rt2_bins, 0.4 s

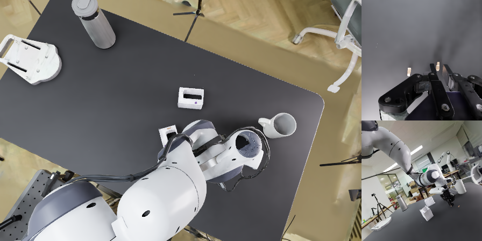R 536 -284 19, 0 0 -100, 66 75 0, 19. Camera 400 -163 964, 18 9 -98, 47 -88 0

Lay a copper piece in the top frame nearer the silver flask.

0 128 128 126 128 128 127 198
